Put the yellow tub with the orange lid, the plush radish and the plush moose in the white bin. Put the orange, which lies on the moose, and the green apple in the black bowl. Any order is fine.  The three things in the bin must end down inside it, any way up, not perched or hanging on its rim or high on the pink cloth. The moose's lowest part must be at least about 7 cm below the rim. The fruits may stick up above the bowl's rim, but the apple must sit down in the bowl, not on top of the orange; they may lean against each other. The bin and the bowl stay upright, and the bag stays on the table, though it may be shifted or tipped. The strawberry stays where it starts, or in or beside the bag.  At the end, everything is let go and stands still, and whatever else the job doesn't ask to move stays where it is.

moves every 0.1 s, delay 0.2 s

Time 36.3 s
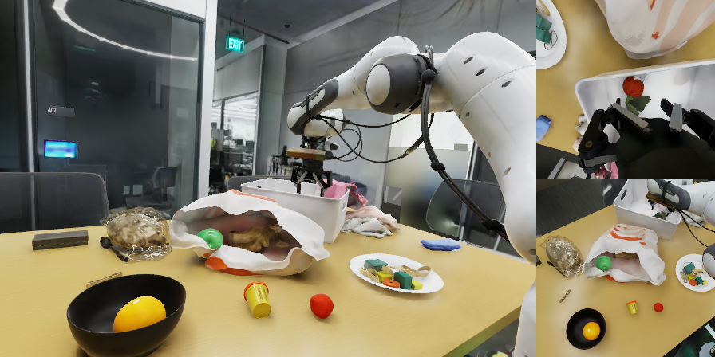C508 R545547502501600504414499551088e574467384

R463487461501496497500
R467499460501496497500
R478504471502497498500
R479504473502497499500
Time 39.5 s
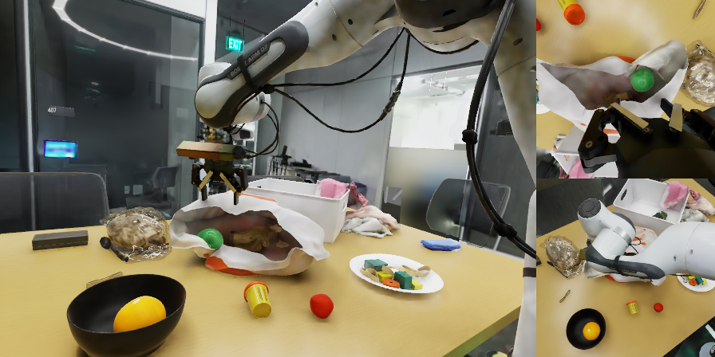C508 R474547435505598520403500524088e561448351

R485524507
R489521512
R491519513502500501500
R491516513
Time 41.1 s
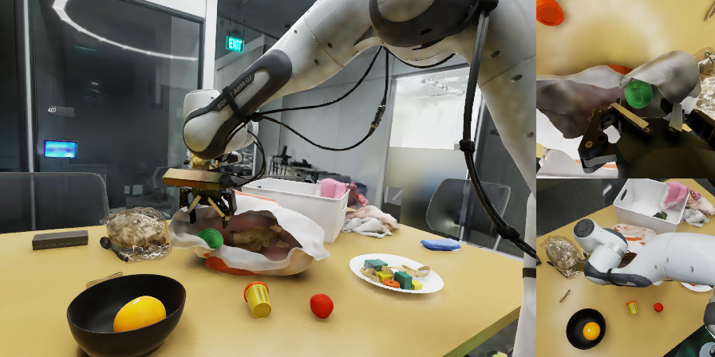C508 R468561433506598521403501523088e555453354

R495501505
R496500502
R497499500
R499499498
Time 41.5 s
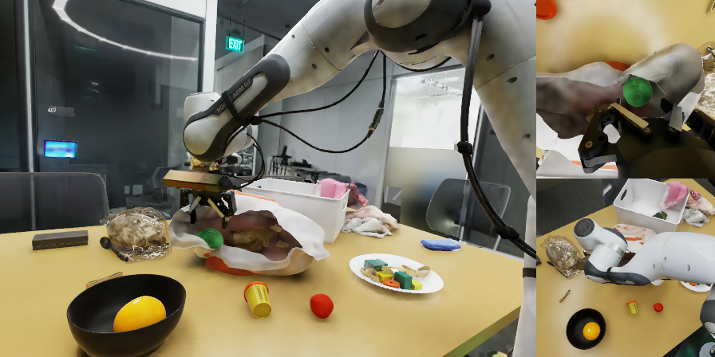C508 R468562435506597522403500524088e554454355

R500499498
R502500498
R502500498
R502500499
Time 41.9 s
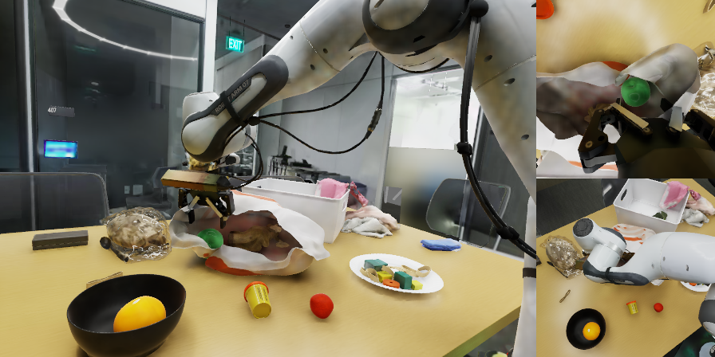C508 R467562435505597522403500524088e553455355

R502500498
R502500498
R502500498
R502500498
R502500499
R502500499
R502499499
R502499499
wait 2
R502508501
R503517503
R503526505500501500500
R501532508
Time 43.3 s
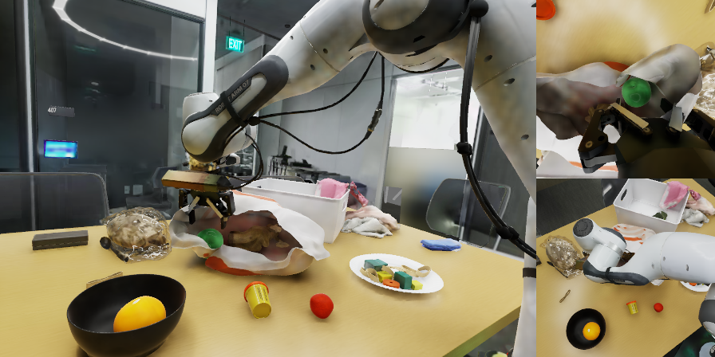C508 R467563435506597522403501524088e553455355

R499534510501502501500
R497535512501502502500
R496529511502501502500
R495523511502501502500
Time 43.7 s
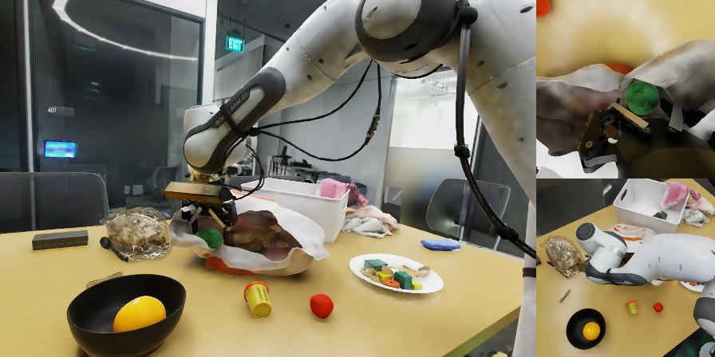C508 R470571435508598520403503526088e552457357

R495518510502500502500
R494515509502500502500
R493511509502500503500
R493507509502500503500
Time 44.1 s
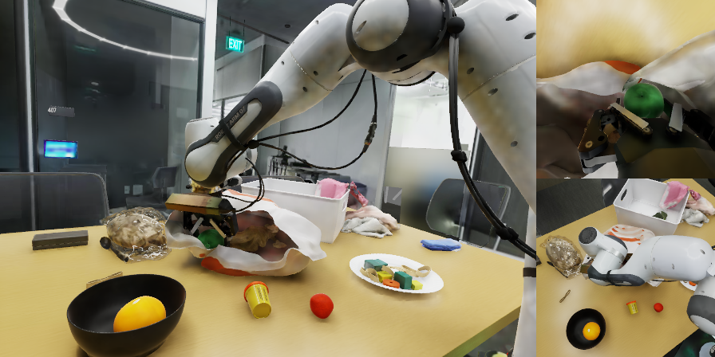C508 R470577436509598520404503527088e550460359

R493505508502499502500
R493503508502499502500
R493503508502499502460
R493503508502499502460
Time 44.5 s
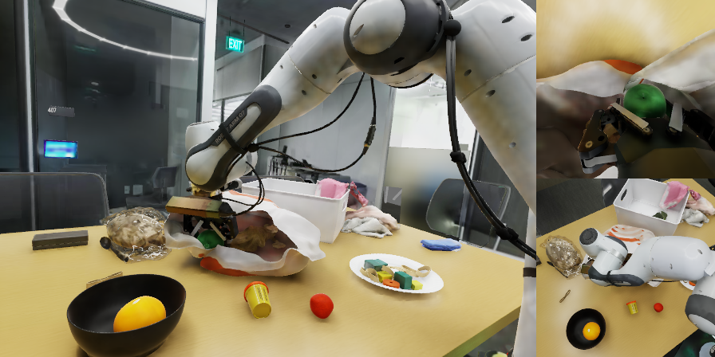C508 R470579437508598520404503527088e549460359

R494503507502499502460
R496504505501500501460
R498504502501500500460
R499503501500500500460
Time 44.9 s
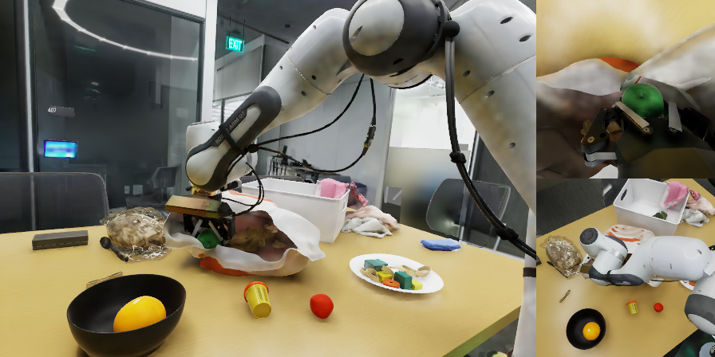C508 R469578438506598521404500527076e549461359

R500503499
R500503499
R500503499
R500503499
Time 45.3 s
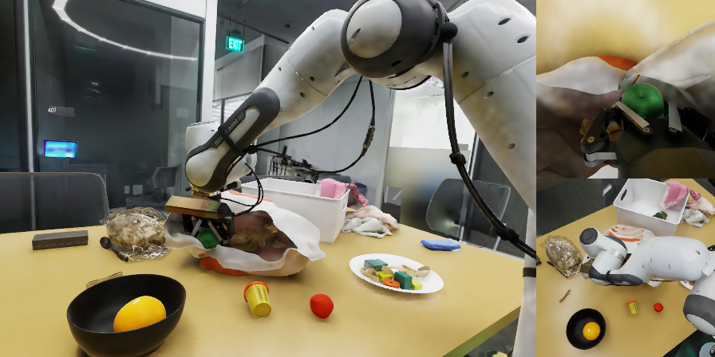C508 R469578439506597522404500527076e549461359

R500491498
R501478498
R501460498
R502443497
R505430494
R507423491
R508426489497499498490
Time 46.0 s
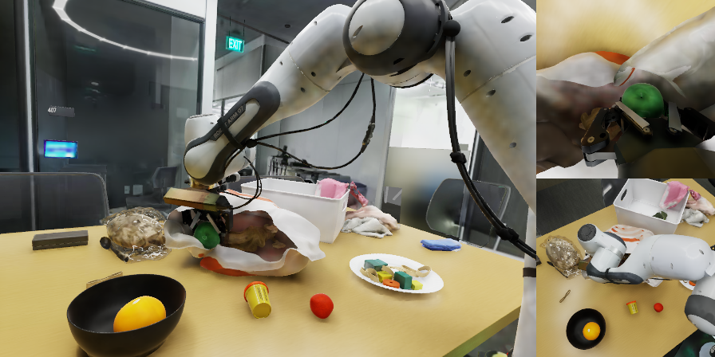C508 R467572441505597524404498527076e550460359

R509433488497499498490
R509454488497499499490
R508472488496499499490
R508486488496500499490
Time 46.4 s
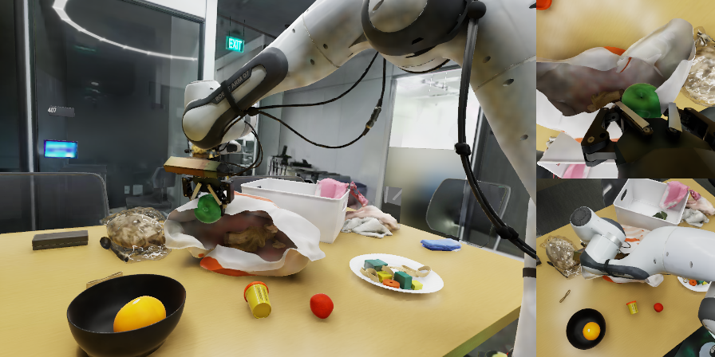C508 R467553442505597525404498527076e554454356

R508492488496500499490
R508492489496500499490
R507492489496500499490
R507492490497500499490
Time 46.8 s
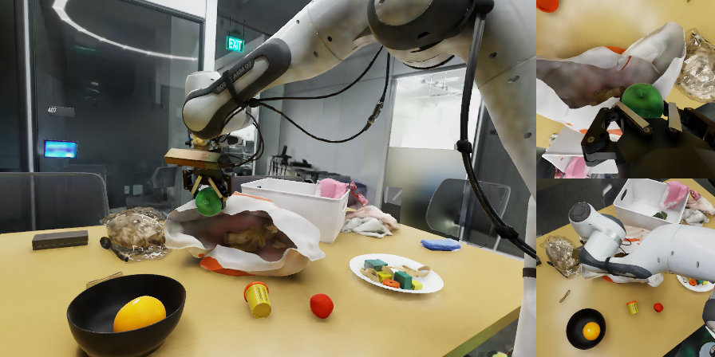C508 R467550441505597525404499527076e555453355

R505491492
R503494495
R502497497
R502501498
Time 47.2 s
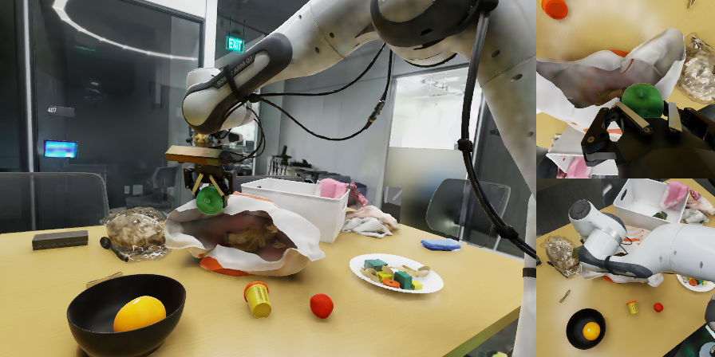C508 R468548439506597522404500527076e556452354

R502503499
R501503500
hold
hold
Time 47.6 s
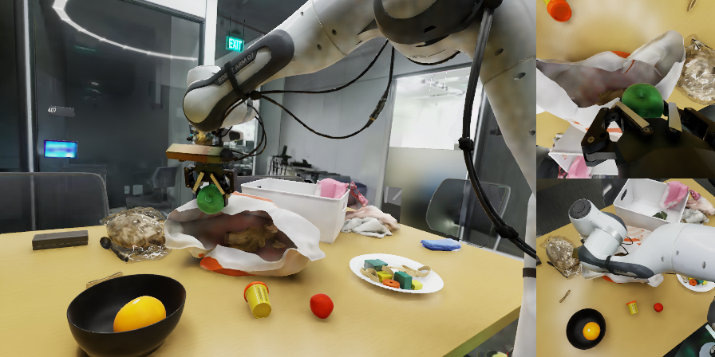C508 R469547438507597522404501527076e556452354

R498499502
R498499502
R498500502
R498500501
R498500501
R498500501
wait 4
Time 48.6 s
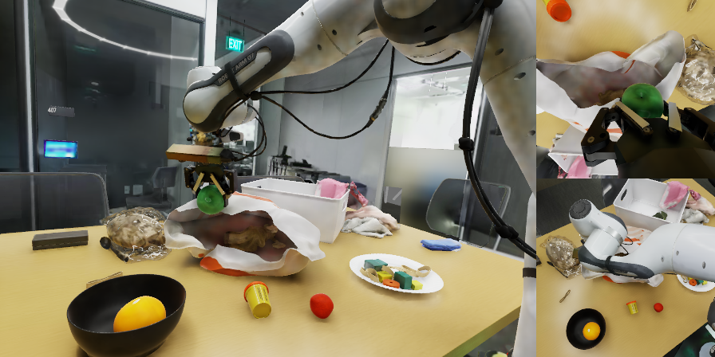C508 R469547438506597522404500527076e556452353

hold
R496501488498494499490
R492502476497489498490
R488502463496483497490
R487501454495480497490
R491500460495483497490
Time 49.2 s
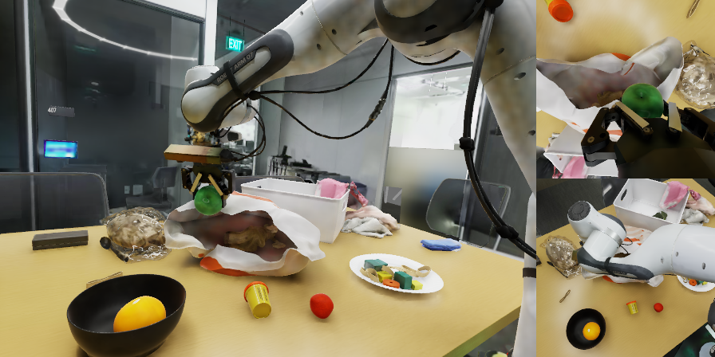C508 R467548436506598521402501521076e556451353

R493499459495482497490
R494499458495481497490
R496499464495484497490
R495499460495483497490
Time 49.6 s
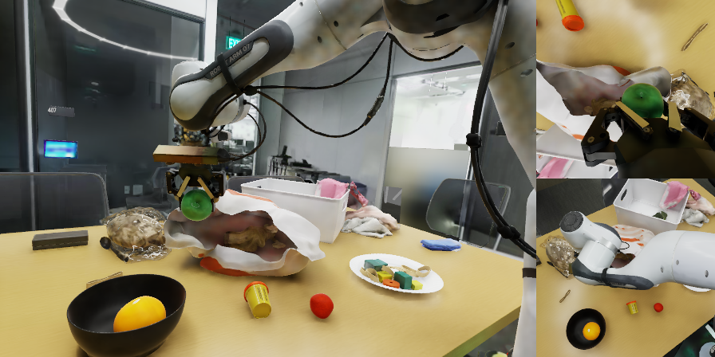C508 R462548424504598519400504503076e557450350

R493499457494482497490
R496499462495484497490
R495499460495483497490
R495499458495482497490
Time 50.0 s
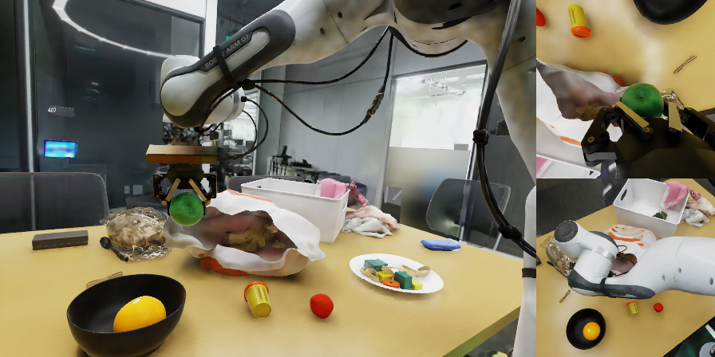C508 R458549413503599516401505485076e557449348

R496499463495484497490
R495499461495483497490
R495499458494481497490
R497499464495484497490
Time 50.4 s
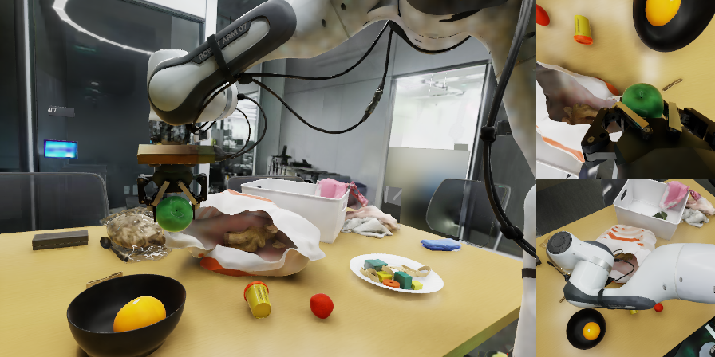C508 R454549401501599513405505468076e557448346

R496499461495483497490
R495499459495482497490
R497499464495484497490
R496499462495483497490
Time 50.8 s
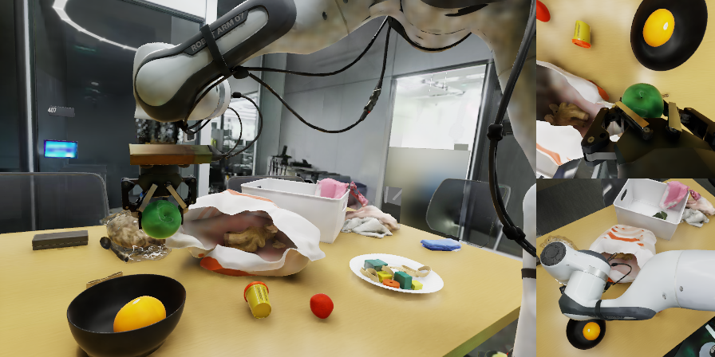C508 R450550390500600510413505452076e557447344

R495498460495481497490
R497498465496484497490
R496501462496483498490
R495505460495482498490
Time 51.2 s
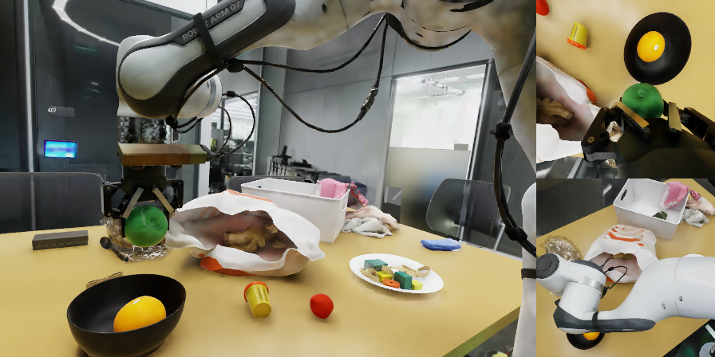C508 R446550379499600506423503437076e556447342

R496506465495484498490
R498518471496487498490
R499530476497489499490
R499540479497490499490
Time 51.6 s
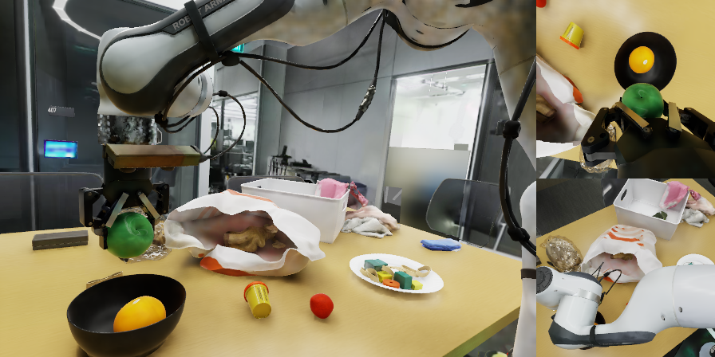C508 R444551368499600503434502425076e556447341

R500545485498493500490
R501543491498496500490
R501537496
R500525500
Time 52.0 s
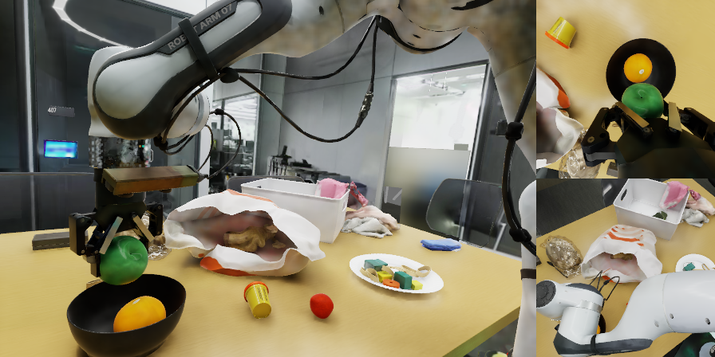C508 R445561361500600501441501419076e554449341

R500519501
R500517502
R500516503
R500514503
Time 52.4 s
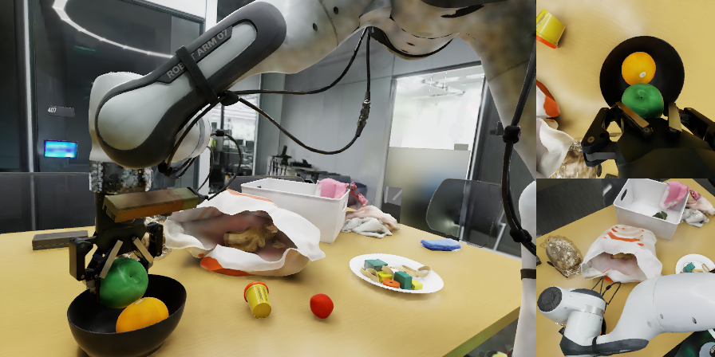C508 R446568359500600499441499419076e552450341

R500513504
R500513504
R500514505
R500515505
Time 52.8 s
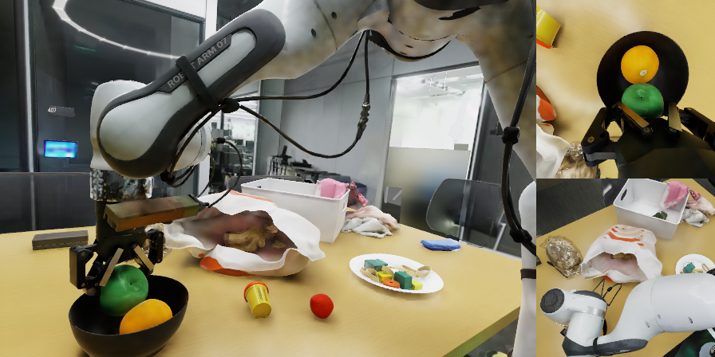C508 R446571359500600499442499419076e551451342

R499513505
R499511506
R499508506
R499507506502499499514
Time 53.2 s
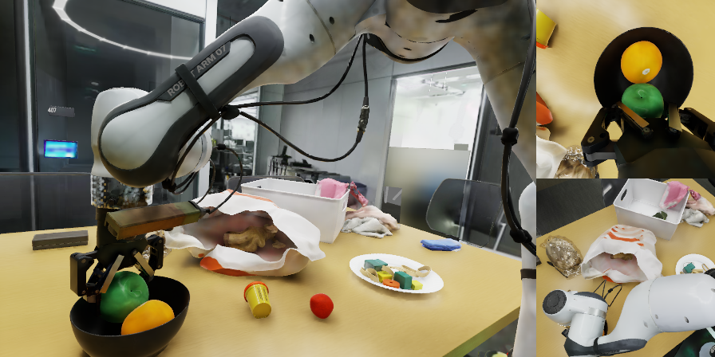C508 R446574358500600498442498419076e550451342

R499507506502499499512
R499507506502500499512
R499506506502500499506
R498506506
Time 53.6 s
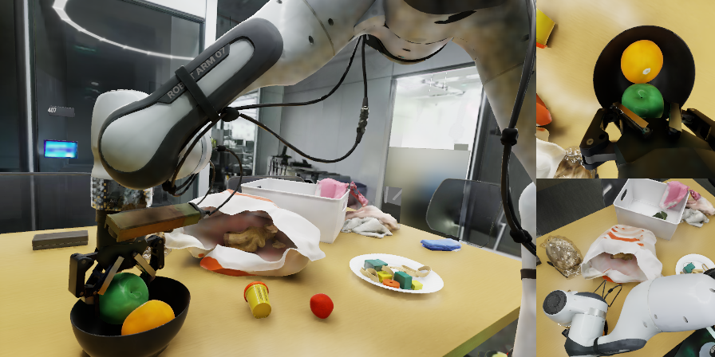C508 R447575358500600498442499419085e550452342

R498505506
R498505506
R498505505
R497503503
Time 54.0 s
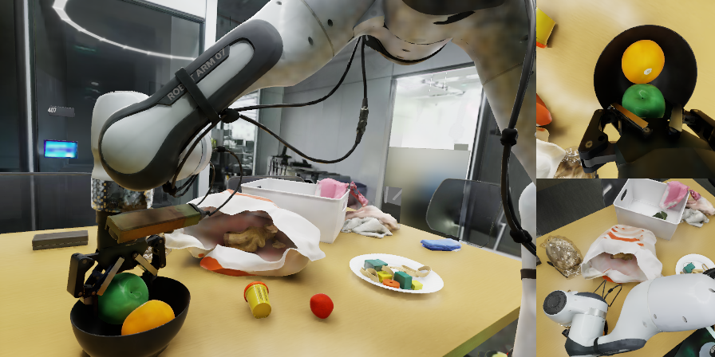C508 R447575359500600499442499418087e550452342

R496501502
R496500501
R497499501
hold
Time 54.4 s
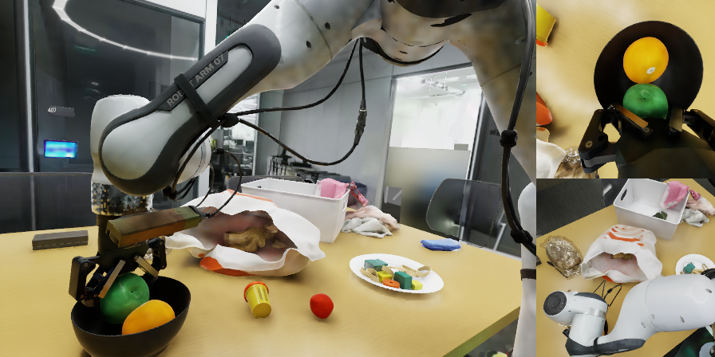C508 R447576360501600500442500418087e549453342

hold
hold
hold
hold
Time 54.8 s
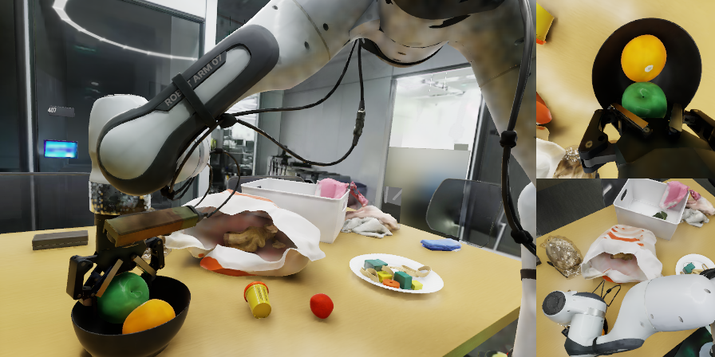C508 R446576360500600500442500419087e549453342

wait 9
R501483500
R501467500
R501445500
R503429498
R518427500499504501500
R532433501498508501500
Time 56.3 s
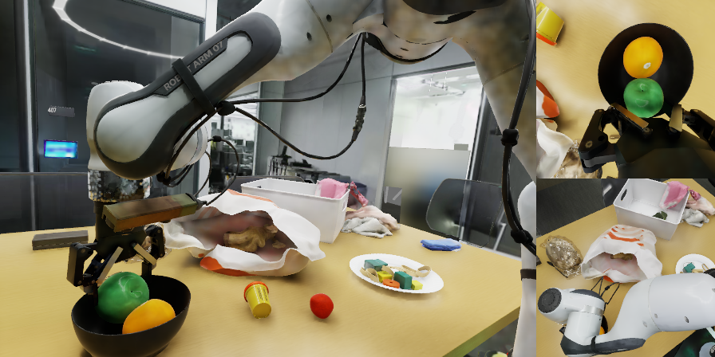C508 R445569361501600502441502419087e551451342

R545457504497512501500
R554479507497514501500
R559495508498515501500
R560503508498515501494
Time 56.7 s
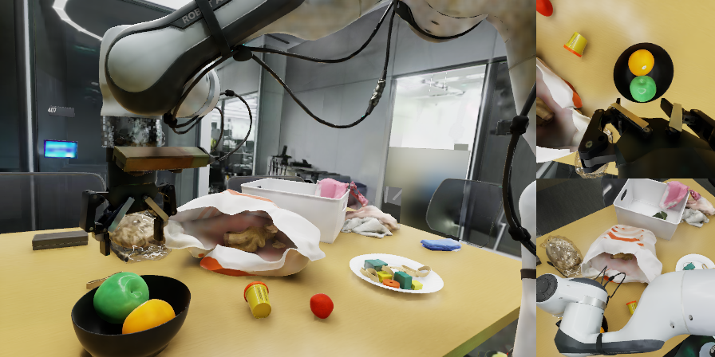C508 R451550364501600502436502424087e560444338

R557504507498515503494
R554503507499516504500
R553502508499516504500
R553501508499516505500
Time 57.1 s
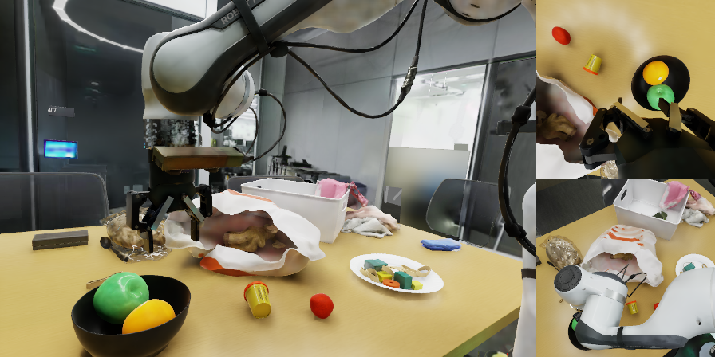C508 R467551368504600501425504434081e570439335

R552501508499516505500
R552501508500516505500
R552502508500516505500
R551502508500516505500
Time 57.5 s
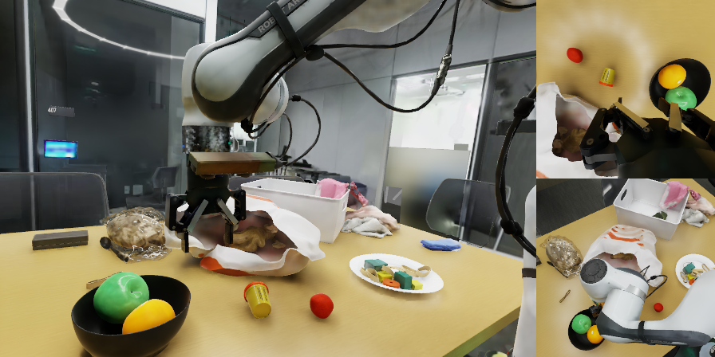C508 R481552373504600500416504446081e579436332

R547511507500515505495
R542517506500514505495
R536521504500512505500
R527519502500509504500
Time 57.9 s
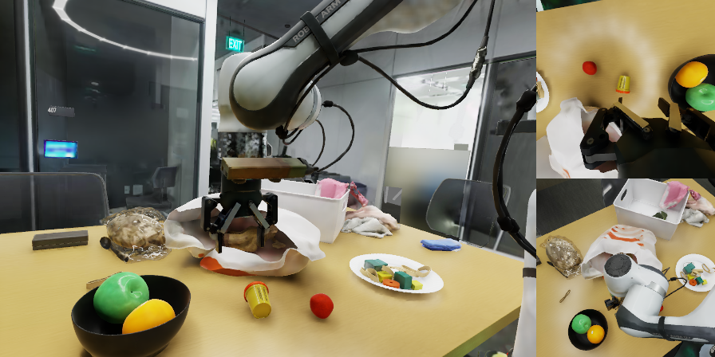C508 R495554377504600500409504459078e587434329

R517518500500507504500
R508517499500504504500
R504516499500503505500
R502516499500503504500
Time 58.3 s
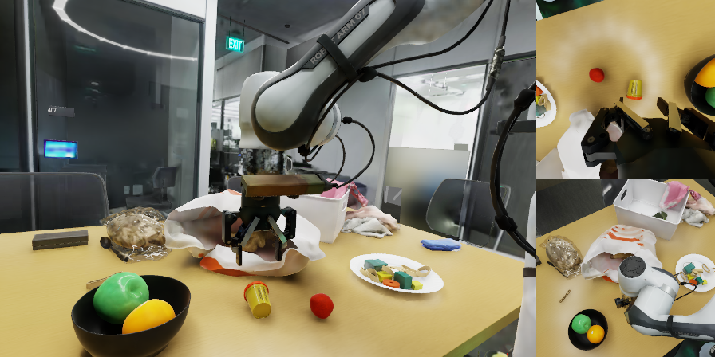C508 R503560378504600500406504466076e590433328

R501515500500503504500
R500514501500502504500
R499514501500502503500
R499513501500502503500
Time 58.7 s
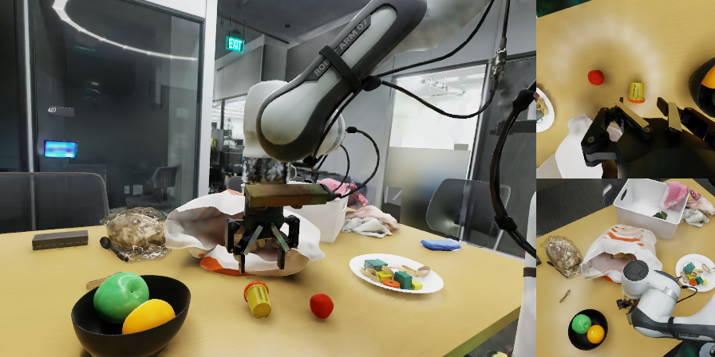C508 R505564378503600500406503467076e589434328

R499513502500502503500
R499510502500502503500
R499507502500501503500
R499505502500501503500
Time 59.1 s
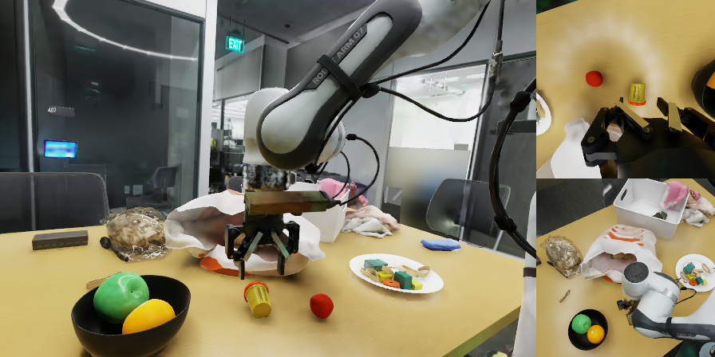C508 R505567378503600500405503468076e588434329

R499503502500501503500
R499503502500501503500
R499503502500501503500
R499503501500501503500
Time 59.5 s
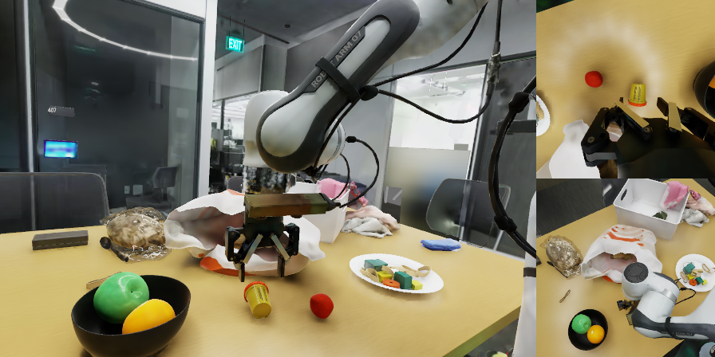C508 R505568378503600500405503468076e587434330

R500502499
hold
hold
hold
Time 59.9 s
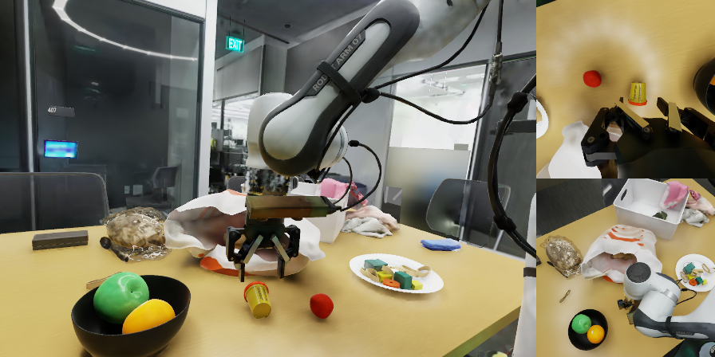C508 R505569378501600500405501470076e587434330

hold
hold
hold
hold
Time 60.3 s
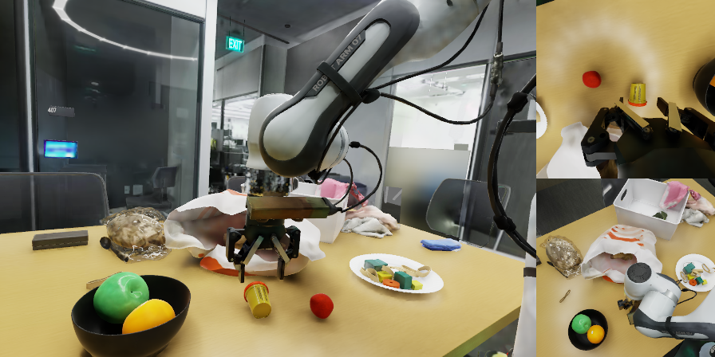C508 R505569378500600500405500469076e587434330

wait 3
R500508500500501500500
R500518500500502500500
R501527499500503500500
R500534499500504499500
R499533499500504499500
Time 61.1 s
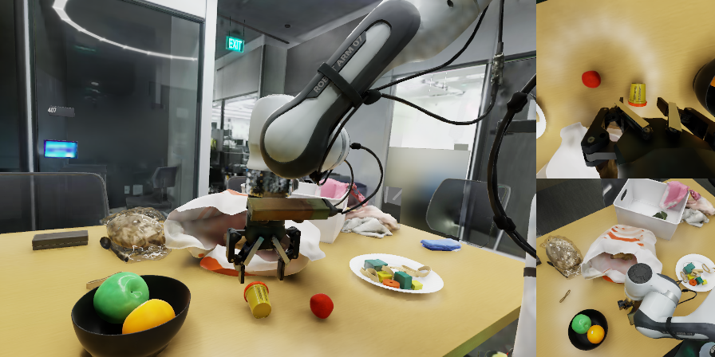C508 R505570378499600500405499469076e587434330

R498528500500504499500
R497523501500503499500
R497519502
R498514502
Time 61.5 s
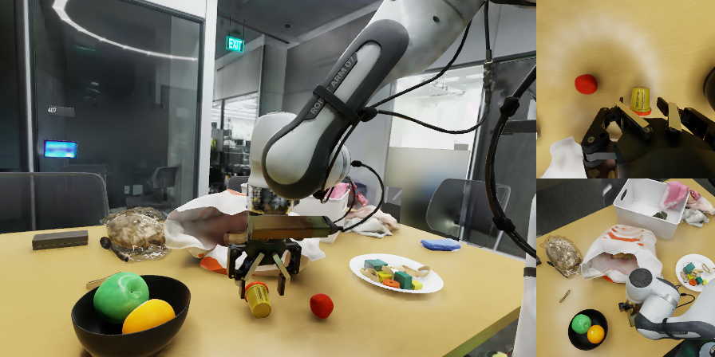C508 R505577377499600500404499470076e583435333

R498511501
R498508501501502499460
R498506501501502499460
R498506501501502498460
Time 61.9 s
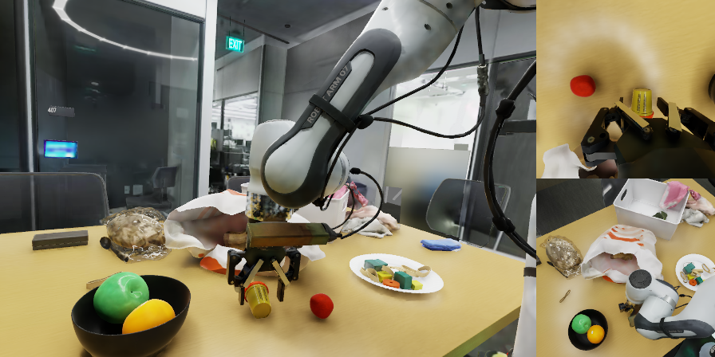C508 R505580378499600499404499471074e581436335

R498506501501502498460
R498506501501501498460
R498504502501500499460
R498504502500500499460
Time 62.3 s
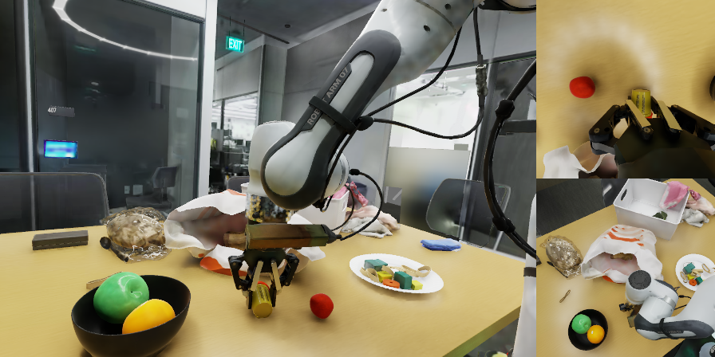C508 R505580377499600500404499472043e580436335

R498504501500500499460
R499504501499500500460
R500504500
R501504499
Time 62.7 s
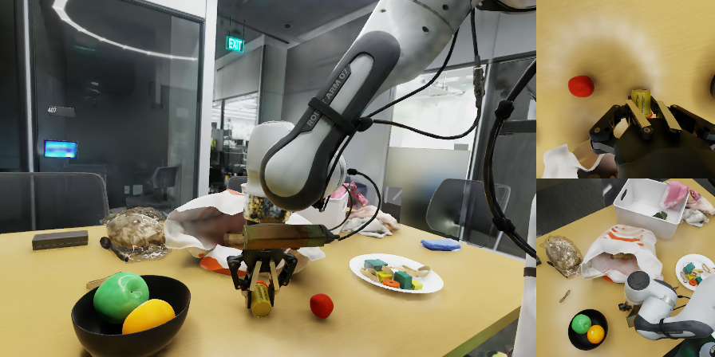C508 R505580378500600501404500473042e580436335

R501504499
R501504499
R501487499
R501470499
R501448499
R503427498
R504417496
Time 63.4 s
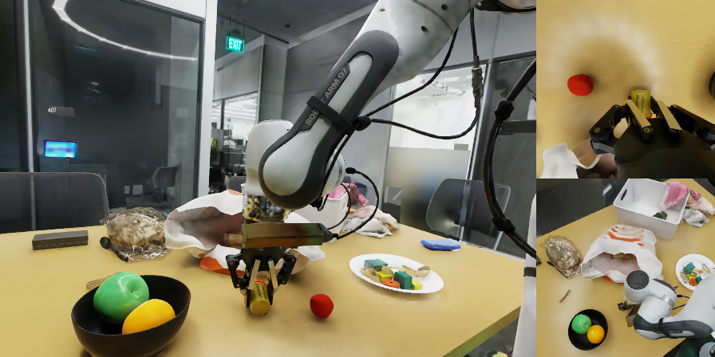C508 R504579378500600501404500473042e581436335

R506415493
R507438491
R507461489
R507480488497498500490
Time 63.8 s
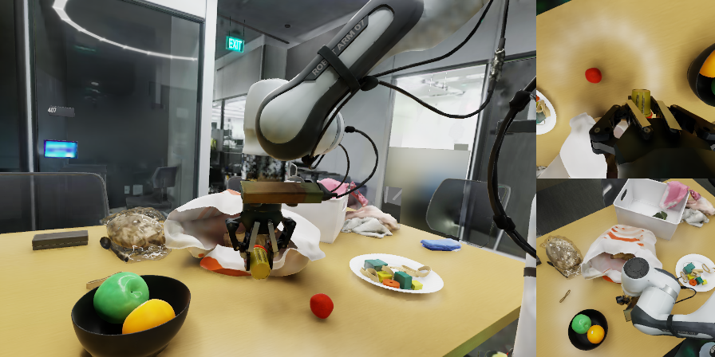C508 R503560381501600502403501474042e590433328

R506490488497498500490
R505493488497498500490
R504492490497498501490
R503492493
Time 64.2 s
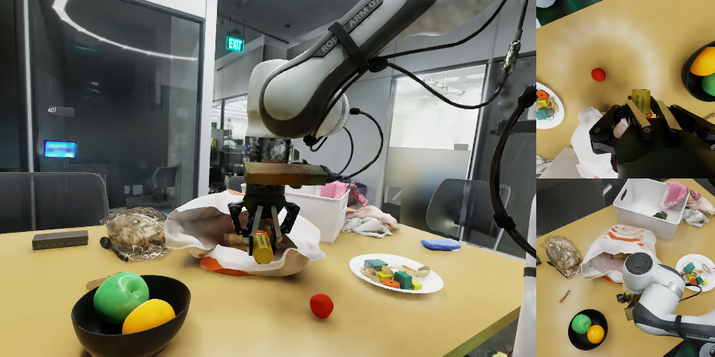C508 R504555380501600502403501474042e594433325

R503494496
R503497499
R502500500
R501502500
